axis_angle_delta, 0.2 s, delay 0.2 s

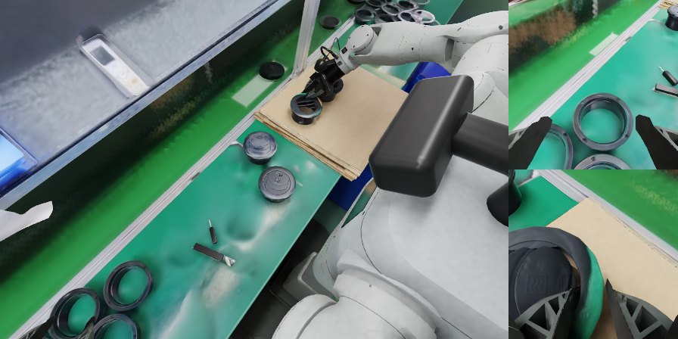R 390 -476 89, 45 44 -78, 70 -71 0, 28. L 368 451 202, 47 -61 -64, -79 -62 0, 82. Camera 109 197 755, 30 -38 -87, -78 -62 0

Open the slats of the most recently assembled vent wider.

right position: 0.2 0.3 0.5; rotation: -0.69 0.64 0.32 16.7; gripper: 2.6
left position: 0.0 0.0 0.0; gripper: 8.2
